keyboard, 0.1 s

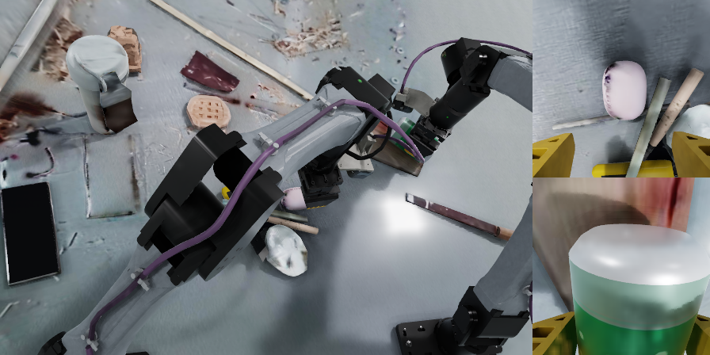R 489 652 493, -4 100 1, 56 1 83, 62. L 214 607 336, 7 100 4, 23 2 -97, 60. Camera 697, 20 86 47, 97 -23 0

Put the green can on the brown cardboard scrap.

R> z18 L> r1 x1
